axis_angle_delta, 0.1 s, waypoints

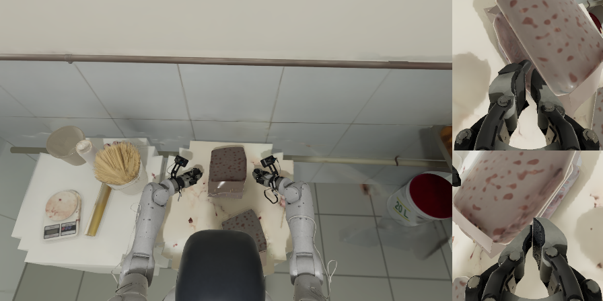R 606 -126 112, 52 72 -45, 58 -69 -44, 0. L 593 135 111, 58 -69 -43, -52 -73 45, 0. Camera 78 -26 1319, 47 3 -88, 4 -100 -1

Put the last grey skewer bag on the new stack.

right position: -3.3 -0.5 -0.3; rotation: -0.07 0.02 -1.00 2.5
left position: -4.4 0.0 -0.5; rotation: 0.54 0.16 -0.82 2.8
